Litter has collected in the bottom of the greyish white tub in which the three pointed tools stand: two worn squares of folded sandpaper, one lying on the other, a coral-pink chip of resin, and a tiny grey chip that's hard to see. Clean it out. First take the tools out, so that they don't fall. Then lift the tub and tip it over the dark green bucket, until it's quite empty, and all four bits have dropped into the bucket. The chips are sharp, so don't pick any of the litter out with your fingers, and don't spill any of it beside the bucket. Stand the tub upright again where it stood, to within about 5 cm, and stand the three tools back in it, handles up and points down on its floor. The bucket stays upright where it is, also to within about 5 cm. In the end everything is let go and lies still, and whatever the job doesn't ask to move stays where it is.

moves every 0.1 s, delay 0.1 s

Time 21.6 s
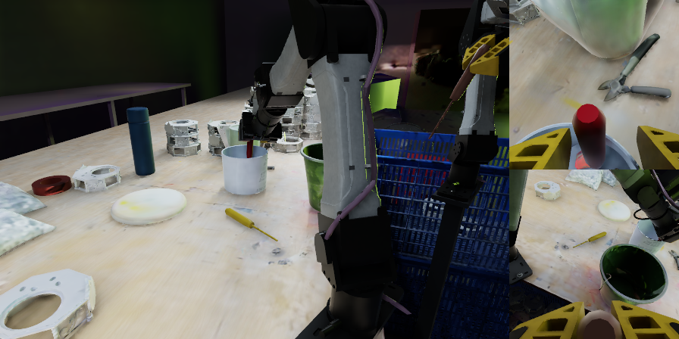C520 R589507391409542501492479597017 L498555463474561575596514523042

L494500503
L496502501
L496503500
L497504500
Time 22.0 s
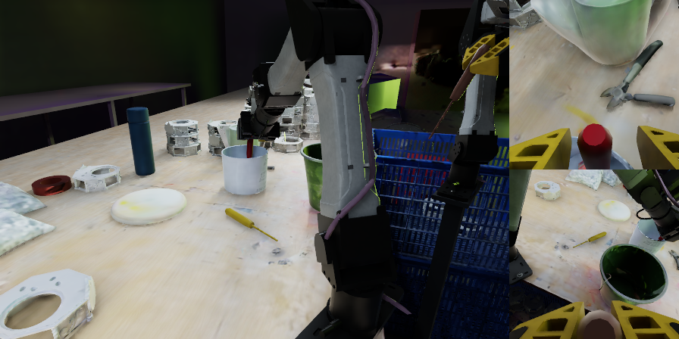C520 R589507391409542501492479597017 L497555465473560576596514523042

L497504500500500499491
L496503500500500499491
L497503500500500500489
L498502500500500500494
L500501500500500500491
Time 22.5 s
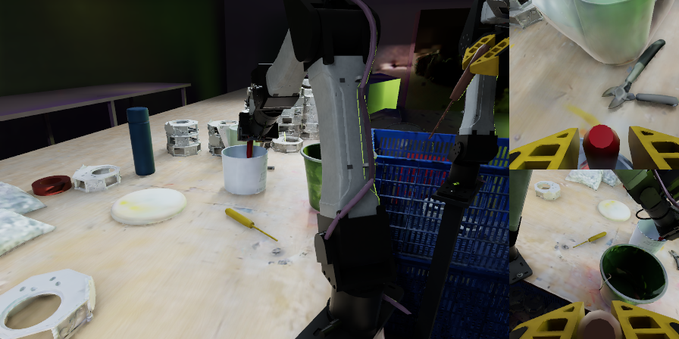C520 R589507391409542501492479597017 L496556465473560576596513523028

L500501500500500500494
hold
hold
hold
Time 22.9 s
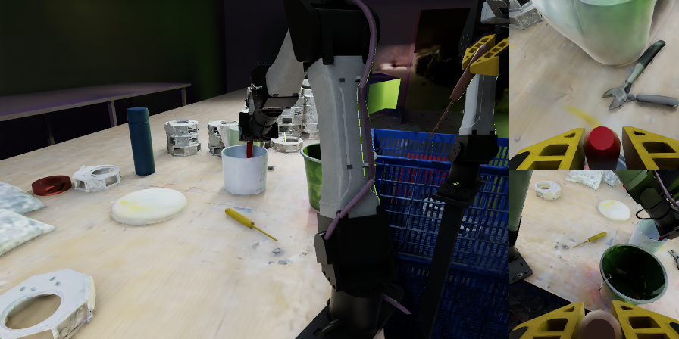C520 R589507391409542501492479597017 L496555465473559576596513523023

hold
L500501499499500500485
L500501499499500500485
L500501499499500500492
L500501499499500500493
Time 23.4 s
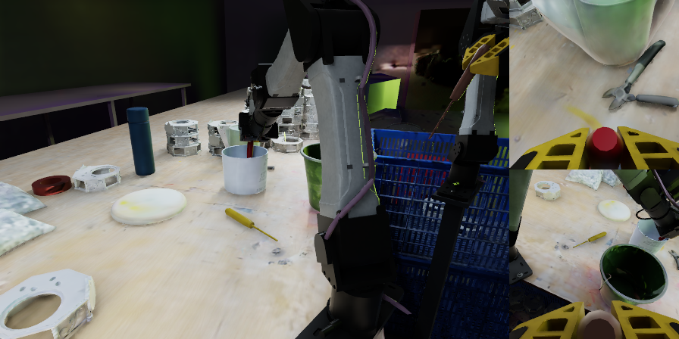C520 R589507391409542501492479597017 L496556465473559576596513523017

L500501499499500500493
L501495498
L501489497498500499490
L501477495496500499490
